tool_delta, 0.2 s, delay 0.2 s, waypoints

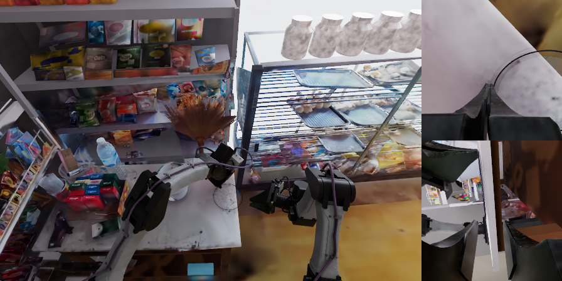R 166 824 447, -91 14 39, 13 99 -7, 33. L 27 808 527, 28 87 40, 68 12 -73, 0. Camera 825, -1 71 70, 100 1 0

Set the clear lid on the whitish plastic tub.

R500500500500500500499 L503495498502501500500
